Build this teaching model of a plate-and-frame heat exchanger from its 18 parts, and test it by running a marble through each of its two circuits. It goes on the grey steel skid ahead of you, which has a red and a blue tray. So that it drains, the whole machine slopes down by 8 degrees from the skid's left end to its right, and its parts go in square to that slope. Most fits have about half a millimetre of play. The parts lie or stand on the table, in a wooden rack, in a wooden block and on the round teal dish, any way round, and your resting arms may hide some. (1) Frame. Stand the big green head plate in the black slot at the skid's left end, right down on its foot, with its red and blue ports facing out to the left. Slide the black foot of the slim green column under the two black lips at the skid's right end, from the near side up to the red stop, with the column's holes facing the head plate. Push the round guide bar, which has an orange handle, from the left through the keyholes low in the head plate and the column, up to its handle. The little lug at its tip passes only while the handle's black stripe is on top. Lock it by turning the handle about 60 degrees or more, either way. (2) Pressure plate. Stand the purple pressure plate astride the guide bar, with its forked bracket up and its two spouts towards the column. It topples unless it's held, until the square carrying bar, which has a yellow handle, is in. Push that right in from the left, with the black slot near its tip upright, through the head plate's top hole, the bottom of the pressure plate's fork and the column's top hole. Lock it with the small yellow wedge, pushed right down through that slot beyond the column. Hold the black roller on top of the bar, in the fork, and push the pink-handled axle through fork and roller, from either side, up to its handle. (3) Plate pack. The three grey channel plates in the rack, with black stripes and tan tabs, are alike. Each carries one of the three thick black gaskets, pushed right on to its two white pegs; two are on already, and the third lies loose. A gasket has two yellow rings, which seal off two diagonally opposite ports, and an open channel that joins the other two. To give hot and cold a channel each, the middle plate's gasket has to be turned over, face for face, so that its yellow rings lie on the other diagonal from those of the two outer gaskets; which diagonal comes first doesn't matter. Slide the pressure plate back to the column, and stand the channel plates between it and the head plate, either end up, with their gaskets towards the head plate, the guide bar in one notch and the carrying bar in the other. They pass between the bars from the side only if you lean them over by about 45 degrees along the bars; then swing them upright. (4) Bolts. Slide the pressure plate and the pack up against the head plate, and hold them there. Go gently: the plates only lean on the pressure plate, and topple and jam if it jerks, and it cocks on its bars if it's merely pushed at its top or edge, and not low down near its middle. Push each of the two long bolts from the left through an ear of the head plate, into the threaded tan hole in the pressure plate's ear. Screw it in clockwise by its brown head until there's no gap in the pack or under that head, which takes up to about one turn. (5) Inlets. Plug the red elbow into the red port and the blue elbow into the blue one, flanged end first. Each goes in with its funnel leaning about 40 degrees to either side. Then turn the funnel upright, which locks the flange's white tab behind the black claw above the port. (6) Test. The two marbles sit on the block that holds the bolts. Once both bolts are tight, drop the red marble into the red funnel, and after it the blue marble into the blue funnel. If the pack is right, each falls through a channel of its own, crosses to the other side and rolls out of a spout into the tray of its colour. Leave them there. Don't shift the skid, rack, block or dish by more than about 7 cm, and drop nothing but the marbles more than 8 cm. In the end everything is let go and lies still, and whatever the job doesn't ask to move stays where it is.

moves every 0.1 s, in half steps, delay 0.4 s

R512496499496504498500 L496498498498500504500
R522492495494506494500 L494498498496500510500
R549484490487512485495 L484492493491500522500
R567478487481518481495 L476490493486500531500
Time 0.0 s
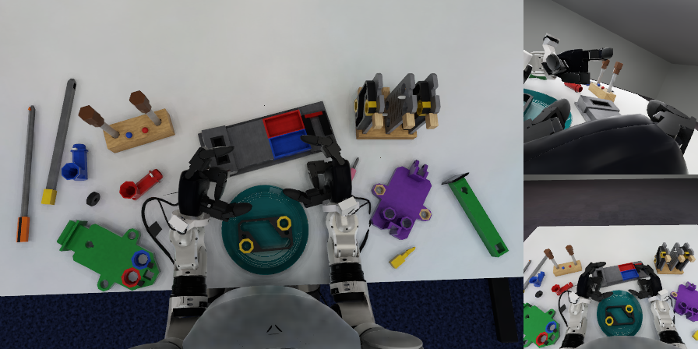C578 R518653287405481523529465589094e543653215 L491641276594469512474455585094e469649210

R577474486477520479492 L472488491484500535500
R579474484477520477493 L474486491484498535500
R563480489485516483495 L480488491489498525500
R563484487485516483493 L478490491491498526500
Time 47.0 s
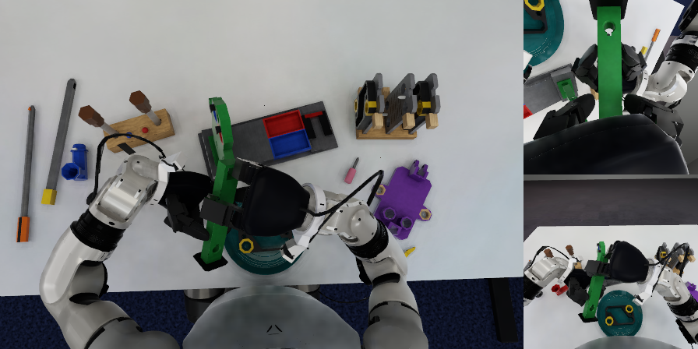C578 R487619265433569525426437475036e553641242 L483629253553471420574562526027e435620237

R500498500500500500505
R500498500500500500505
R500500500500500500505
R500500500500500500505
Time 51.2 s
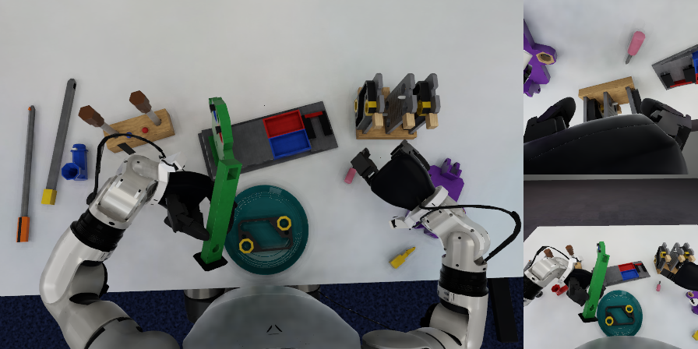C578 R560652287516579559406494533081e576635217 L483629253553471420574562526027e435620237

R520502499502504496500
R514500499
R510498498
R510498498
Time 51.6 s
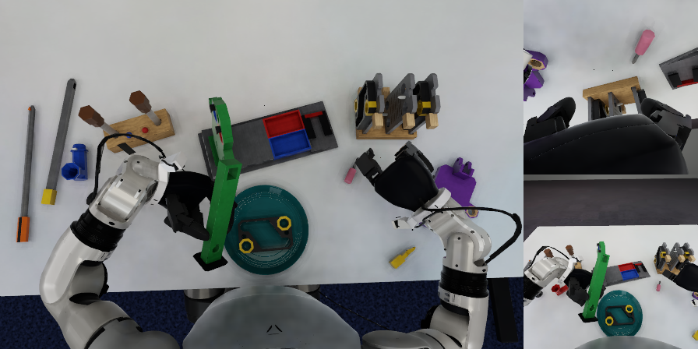C578 R563654287517578561406494534081e576635216 L483629253553471420574562526027e435620237

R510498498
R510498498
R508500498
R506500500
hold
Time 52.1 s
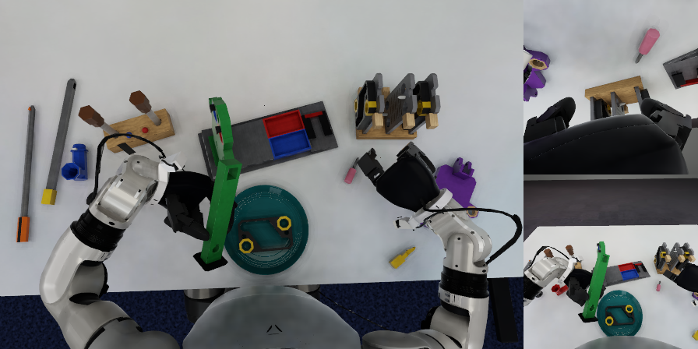C578 R564654287518577561406494535082e577635216 L483629253553471420574562526027e435620237

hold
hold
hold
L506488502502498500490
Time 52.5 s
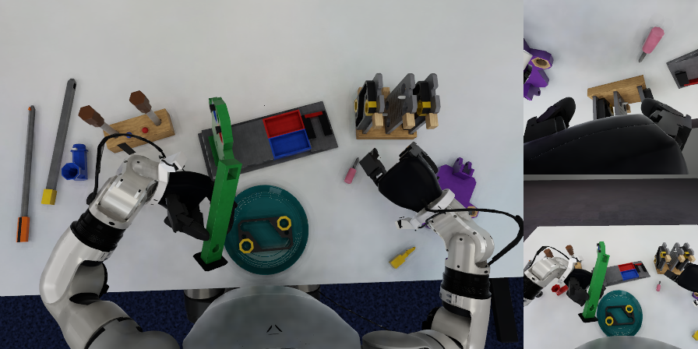C578 R565654287519577561407495536082e577635215 L483629253553471420574562526027e435620237

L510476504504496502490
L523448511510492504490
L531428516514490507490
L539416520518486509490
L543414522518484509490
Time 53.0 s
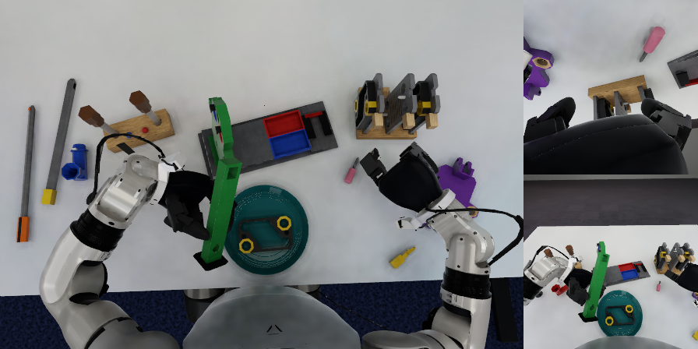C578 R565654287519577561407495536082e577635215 L483629254554471420573562527027e435620237

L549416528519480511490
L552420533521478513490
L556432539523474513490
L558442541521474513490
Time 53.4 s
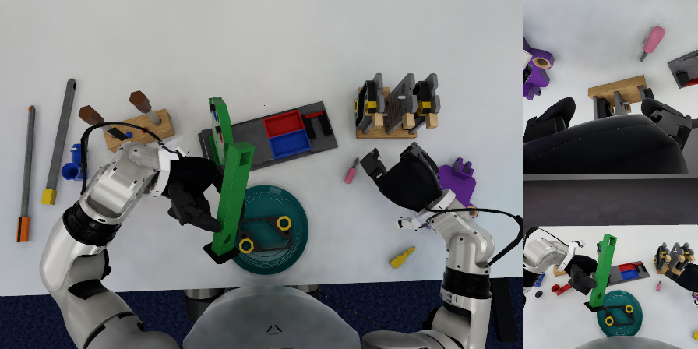C578 R565654287519577561407495536082e577635215 L489616257560482422569562538027e437614243

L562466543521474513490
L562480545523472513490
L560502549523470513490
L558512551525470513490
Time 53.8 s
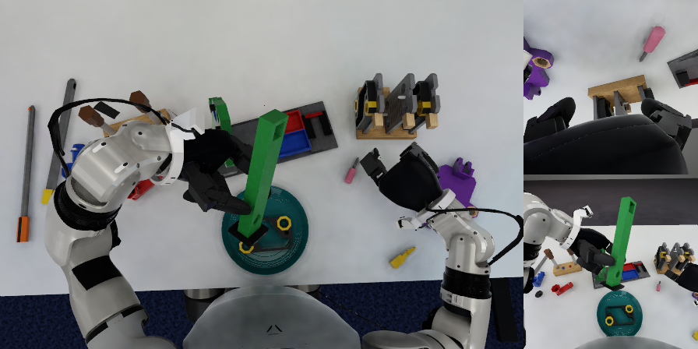C578 R565654287519577561407495536082e577635215 L500600264571504430556558560027e446602253

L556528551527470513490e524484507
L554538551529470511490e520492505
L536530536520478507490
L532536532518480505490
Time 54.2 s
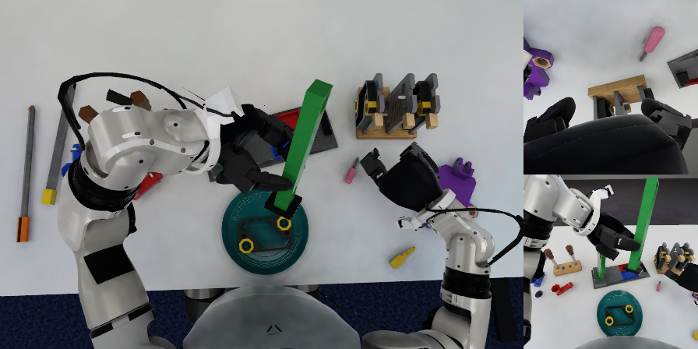C578 R565654287519577561407495536082e577635215 L510599271580518442542552574027e452596256

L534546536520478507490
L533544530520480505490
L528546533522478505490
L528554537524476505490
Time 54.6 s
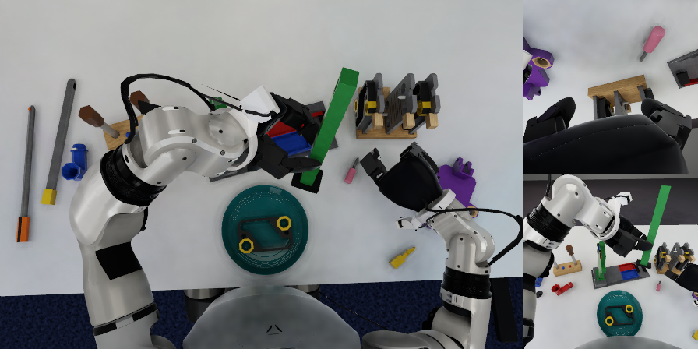C578 R565654287519577561407495536082e577635215 L518605278586531459526543586027e456596258

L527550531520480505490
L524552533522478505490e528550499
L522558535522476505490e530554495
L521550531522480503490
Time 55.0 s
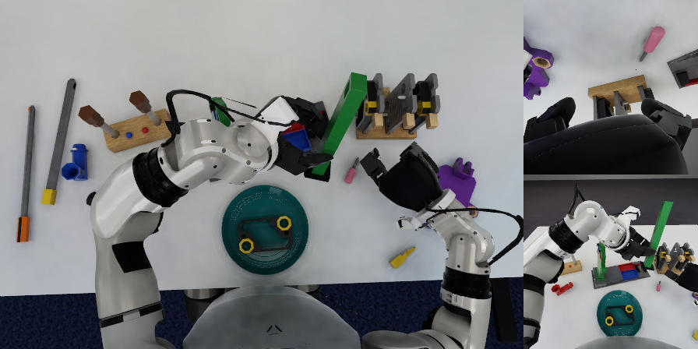C578 R565654287519577561407495536082e577635215 L524615284589538474513534593027e460603259

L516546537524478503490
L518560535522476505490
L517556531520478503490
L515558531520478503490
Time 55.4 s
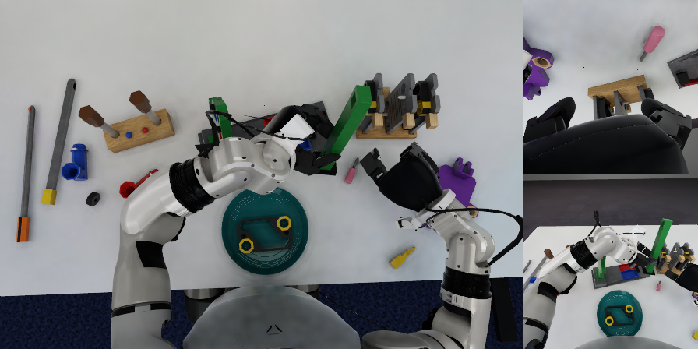C578 R565654287519577561407495536082e577635215 L529626288590542488501525597027e465612258

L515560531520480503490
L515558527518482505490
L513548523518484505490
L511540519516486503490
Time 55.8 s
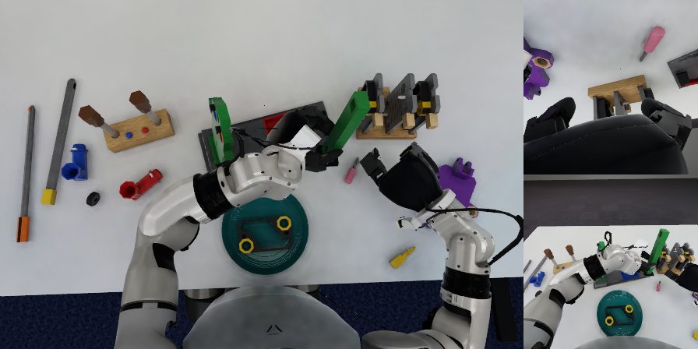C578 R565654287519577561407495536082e577635215 L532637293590544504488517598027e469619256

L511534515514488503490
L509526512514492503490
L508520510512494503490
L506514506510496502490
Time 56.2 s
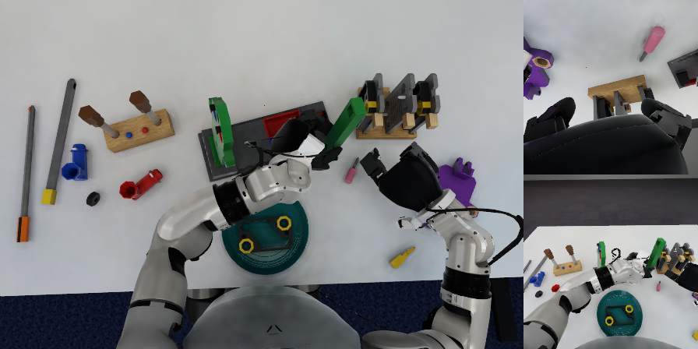C578 R565654287519577561407495536082e577635215 L534647296588544515478511597027e473623254

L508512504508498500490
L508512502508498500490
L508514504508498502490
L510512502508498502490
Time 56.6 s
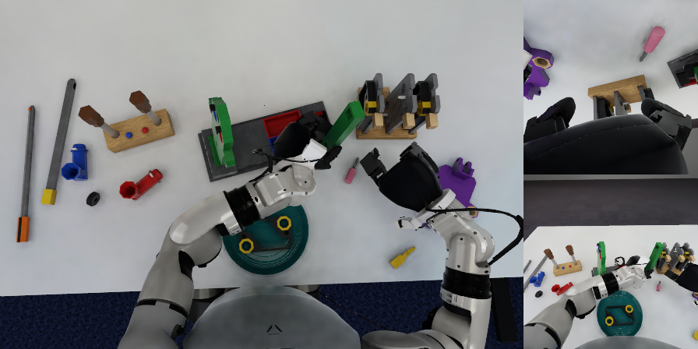C578 R565654287519577561407495536082e577635215 L535652298587544523472506596027e477626252

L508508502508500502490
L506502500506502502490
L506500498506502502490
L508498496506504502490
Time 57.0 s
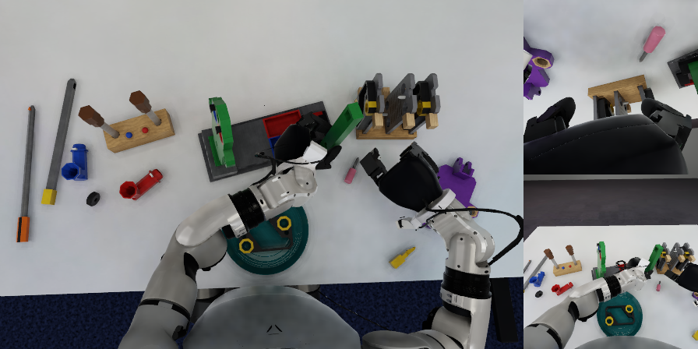C578 R565654287519577561407495536082e577635215 L535655299586544526469505595027e479627251

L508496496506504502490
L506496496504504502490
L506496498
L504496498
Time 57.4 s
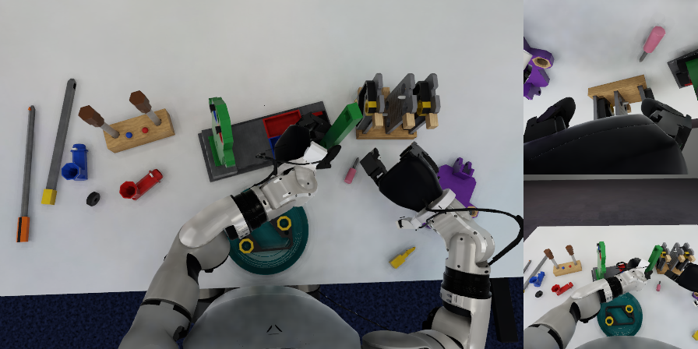C578 R565654287519577561407495536082e577635215 L535656299586543527468504595027e480627251

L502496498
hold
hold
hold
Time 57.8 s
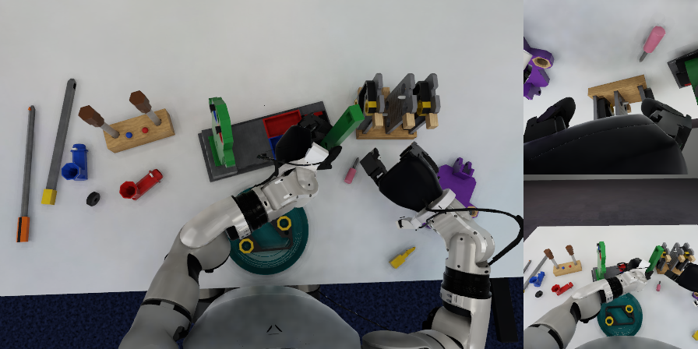C578 R565654287519577561407495536082e577635215 L536656299586544527469502595027e480627251

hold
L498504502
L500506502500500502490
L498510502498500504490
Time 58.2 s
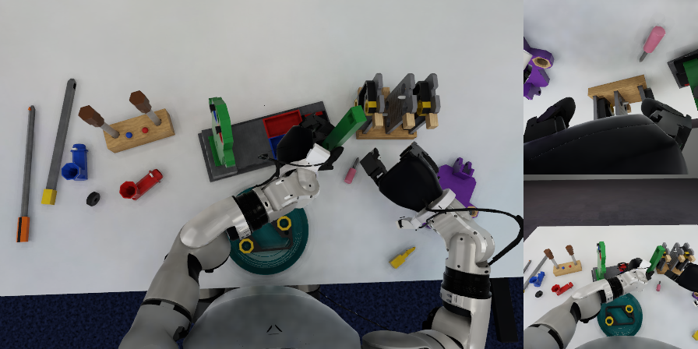C578 R565654287519577561407495536082e577635215 L536655299586544526470502595027e480627251

L496510502498500506490
L498510500
L500512498496500504490
L500512498
L500510498
L498510500
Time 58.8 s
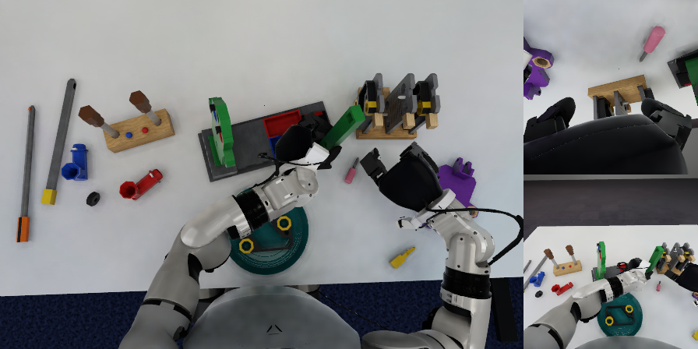C578 R565654287519577561407495536082e577635215 L535657299585546526470502595027e480626251

L500510498
L500512498
L498514498
L498514496
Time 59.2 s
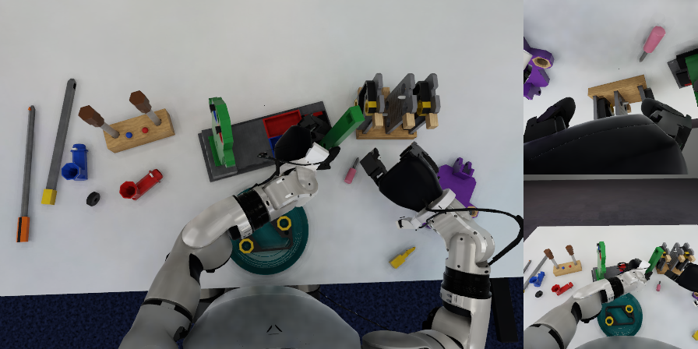C578 R565654287519577561407495536082e577635215 L535658299584547526469502595027e481626251

L500500500500500500490
hold
hold
hold
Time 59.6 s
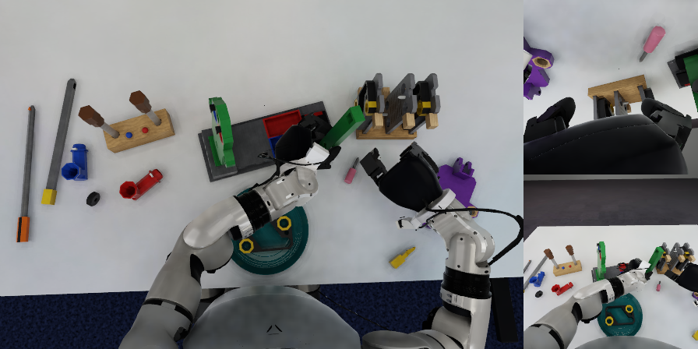C578 R565654287519577561407495536082e577635215 L536658300585546526470501595027e481626250

hold
L496502500
L496502500498500500490
L496502498
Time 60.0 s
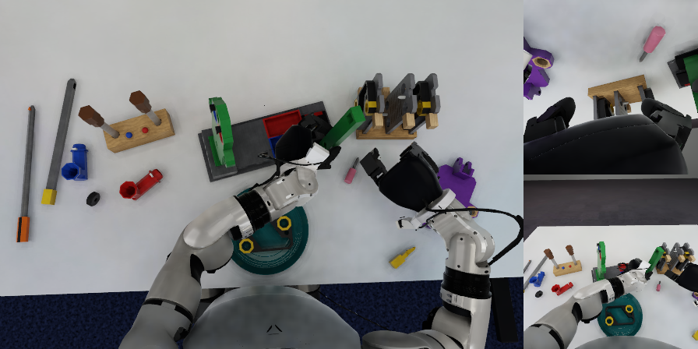C578 R565654287519577561407495536082e577635215 L536658300585546526470501595027e481626250

L496502500
L498502500
L498502504
L498502508
L495502514498500500490
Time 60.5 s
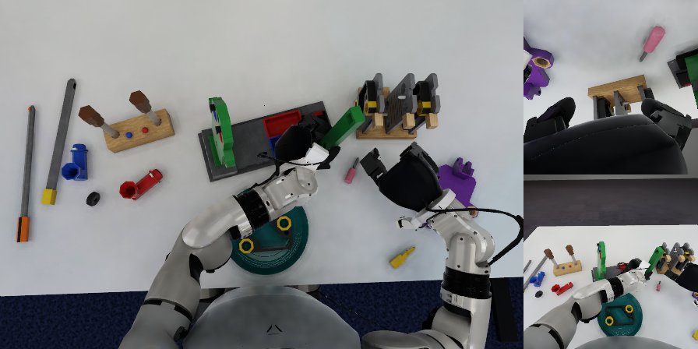C578 R565654287519577561407495536082e577635215 L535658300585547526470501595027e481626251

L493502516
L493504514500500502490
L495502514
L493502512
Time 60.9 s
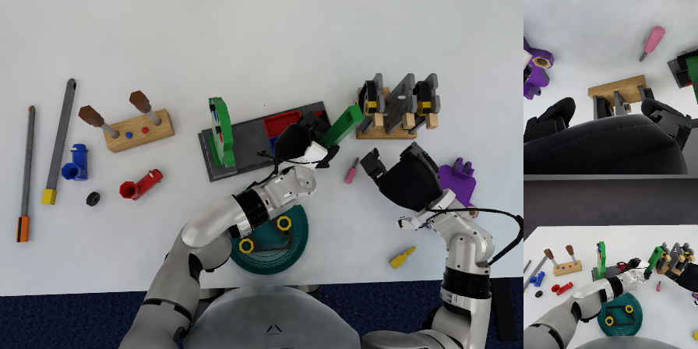C578 R565654287519577561407495536082e577635215 L535658301585547525471502596027e481626251

L494502510
L496502506
L496502506
L496502504
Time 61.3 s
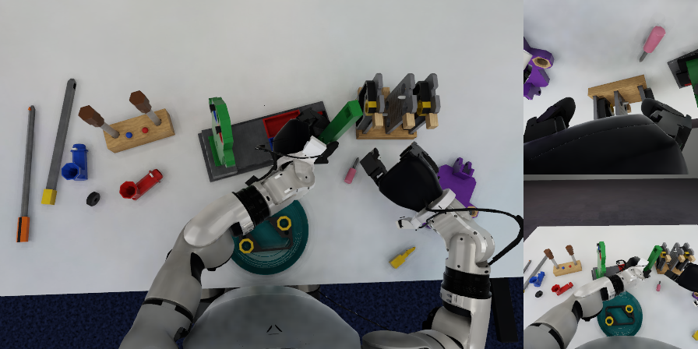C578 R565654287519577561407495536082e577635215 L535658302585547524471502596027e481625251

L496502504
L496502504
L496502504
hold
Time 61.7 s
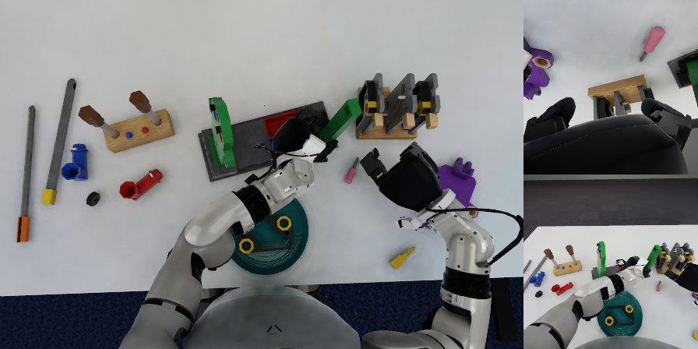C578 R565654287519577561407495536082e577635215 L534658303585547524471502596027e482625251

hold
hold
L500502500502500500522
L500502500502500500522
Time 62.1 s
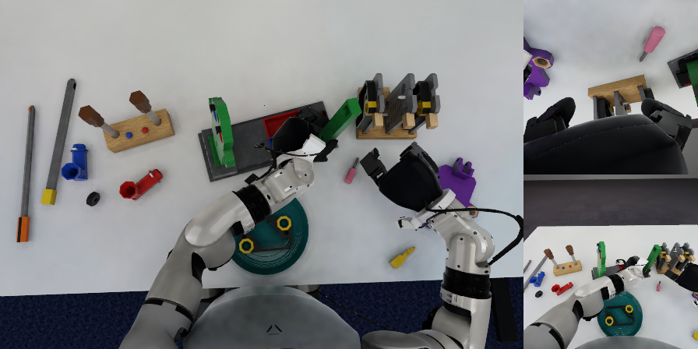C578 R565654287519577561407495536082e577635215 L534658303585547525471501596027e482625251

L500502500500500500516
L502500498500500500511
L500500498500500500508
L502500498500500500507
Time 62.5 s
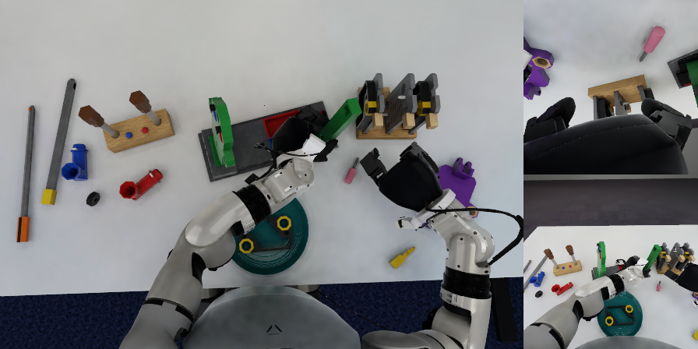C578 R565654287519577561407495536082e577635215 L534658303585547525471501596030e482625251

L504500496500502498506
L500502498500500500506
L502500498500500500505
L502498500500500500505
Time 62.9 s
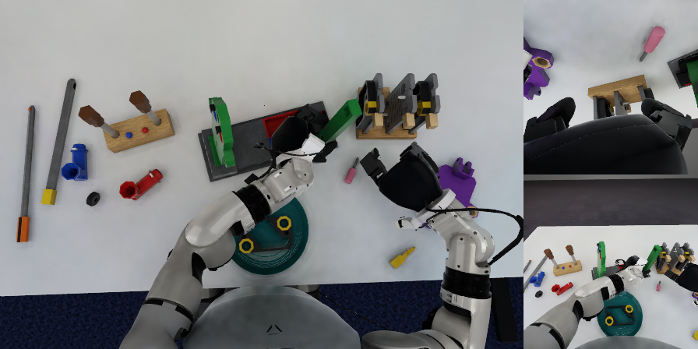C578 R565654287519577561407495536082e577635215 L534658304584547526470500596037e482625251

L500500500500500500505
L492496498500500500505
L484492497500500500505
L470480491500500500505
L463472486500500500505
L467442478504504498505
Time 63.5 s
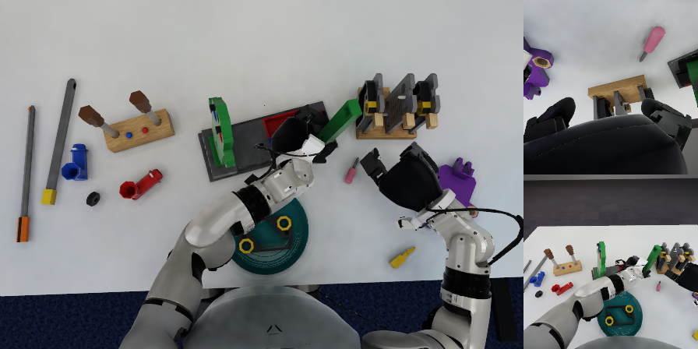C578 R565654287519577561407495536082e577635215 L534658303584547526470500596038e480625251

L477416473506506496505
L485390469510510494505
L491374470514512493505
L489366469516514493505
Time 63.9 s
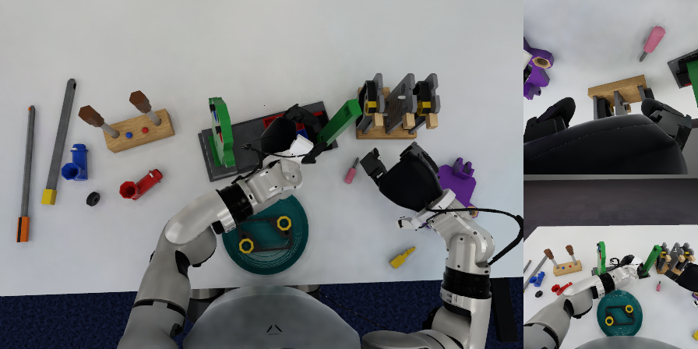C578 R565654287519577561407495536082e577635215 L527655302583548527470499595038e473625253

L484366467518514493505
L476368465520514493505
L472370465524516493505e470464505
L464380462528516491505e462470498
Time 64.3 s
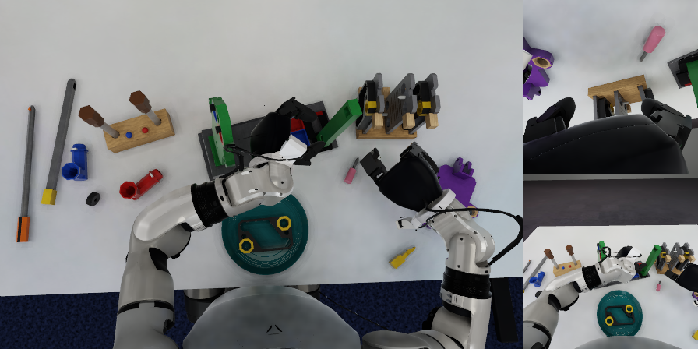C578 R565654287519577561407495536082e577635215 L524634297586545525477491597038e463620255

L456384460532516492505
L444406459537516488505
L440424455539518486505
L434458459541516482505
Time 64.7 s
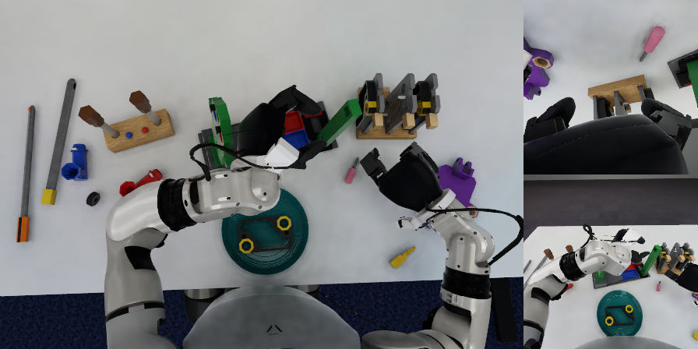C578 R565654287519577561407495536082e577635215 L520615291589540522485480597038e457613256

L432476461543514480505
L453482474533510484500
L457490476535506482500
L451510478533504480500
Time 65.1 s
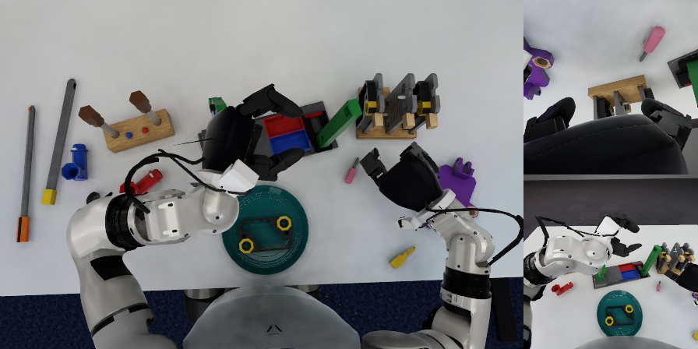C578 R565654287519577561407495536082e577635215 L510603284593532519493463593038e446611251

L443520479531500479500
L449516477533502480500
L447526481531498479500
L445536483531496479500
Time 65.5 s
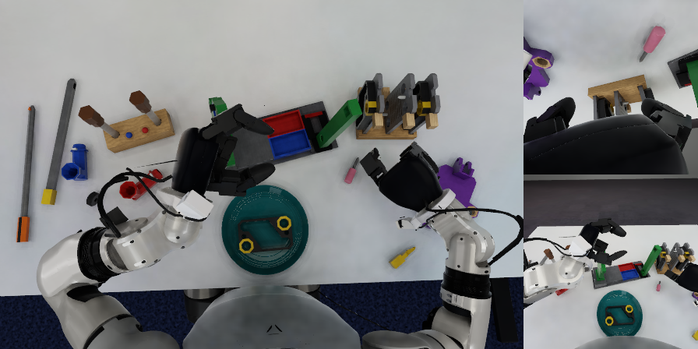C578 R565654287519577561407495536082e577635215 L499607279597518519492449586038e434619236

L447532487527488479500
L446532489523482477500
L454516498513472479500
L462500506507464480500
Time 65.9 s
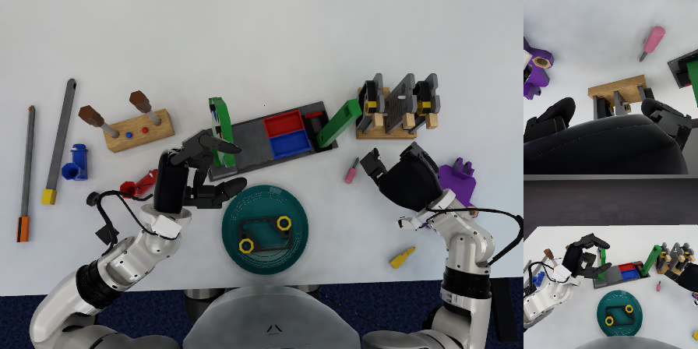C578 R565654287519577561407495536082e577635215 L491613275598503521485441579038e431626221

L467488510501460482500
L469484513499460482500
L469486513495460482500
L467486512493462480500
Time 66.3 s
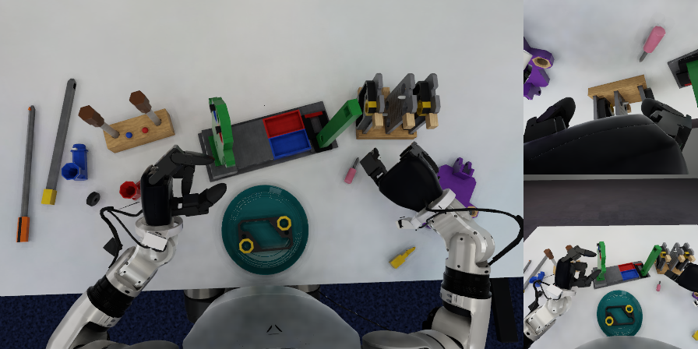C578 R565654287519577561407495536082e577635215 L483618274594487532467437570038e433631213

L465486512491464478500
L463488514487464477500
L459490516481466475500
L457488516479470475500
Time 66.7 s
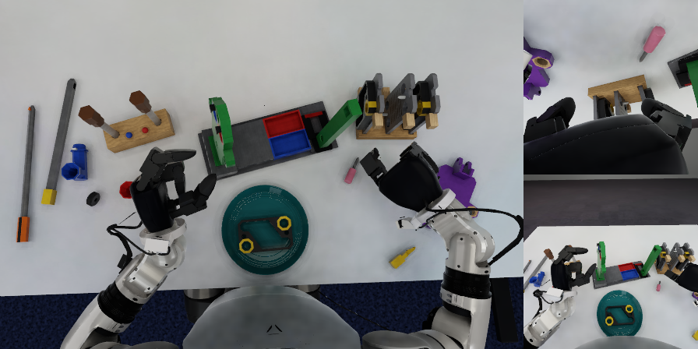C578 R565654287519577561407495536082e577635215 L478615277581476553444443560038e436635211

L453490514473476475500
L451492512469482476500
L449498510463490480500
L448502507461498484500e484486499
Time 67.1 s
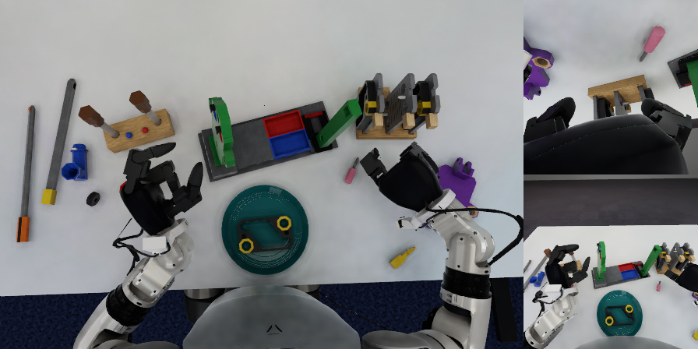C578 R565654287519577561407495536082e577635215 L472613279564470571425458551038e439637212

L446508501458504492500e473474489
L444512497458508496500
L444518493456510502500
L440522491458510502500
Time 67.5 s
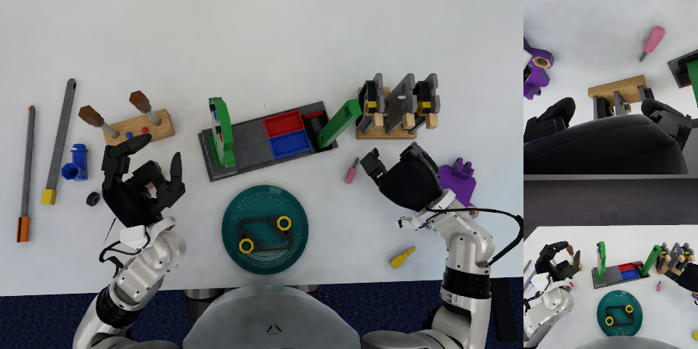C578 R565654287519577561407495536082e577635215 L464612282553477581416479549038e438636213

L437526487458508506500
L433528485459508510500
L429530481461506514500
L425534478463502516500
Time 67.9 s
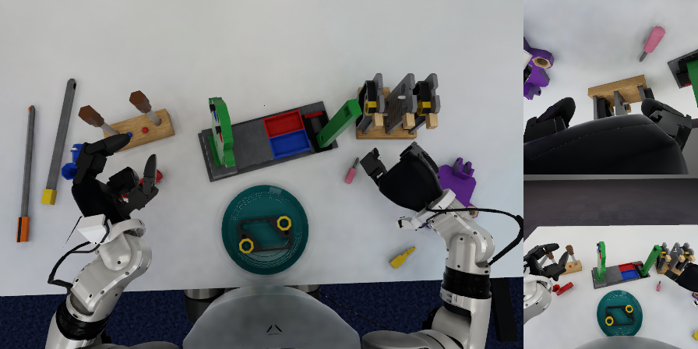C578 R565654287519577561407495536082e577635215 L454615281559500581419496559038e431628209

L445520485475500511500
L443520485479496513500
L435528481477494517500
L433530479477494517500
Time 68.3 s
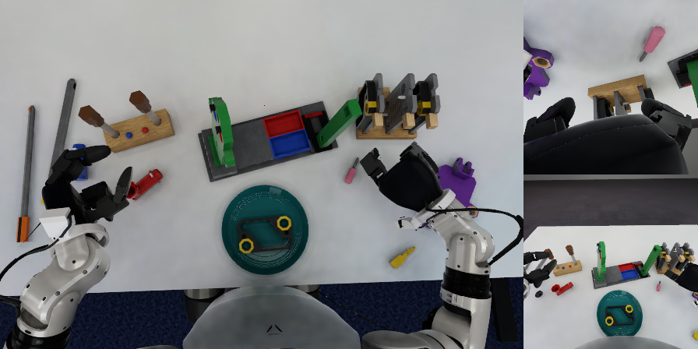C578 R565654287519577561407495536082e577635215 L445621278562522575422505563038e427619204

L431528479479490517500
L427532476479488517500
L423534474479486519500
L421534472481484519500
